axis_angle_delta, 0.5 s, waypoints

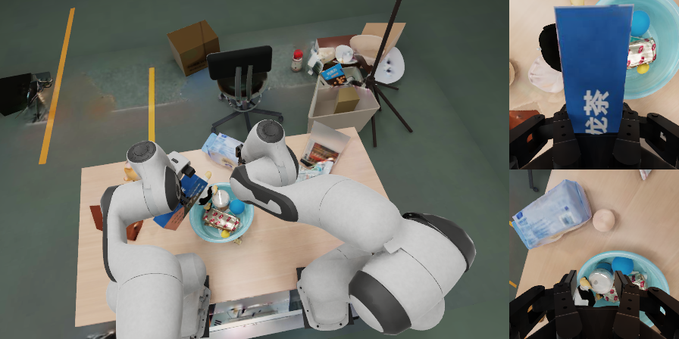R 365 -2 256, 20 21 -96, -81 -51 -28, 46. L 272 227 251, 3 -4 -100, -63 -77 1, 43. Camera -123 -5 1179, 46 -3 -89, -7 -100 -1

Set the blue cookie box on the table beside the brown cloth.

right position: 1.6 11.5 -3.0; rotation: 0.15 -0.50 0.85 16.0; gripper: 4.6
left position: -2.7 10.6 -0.1; rotation: -0.07 0.13 0.99 43.6; gripper: 0.4
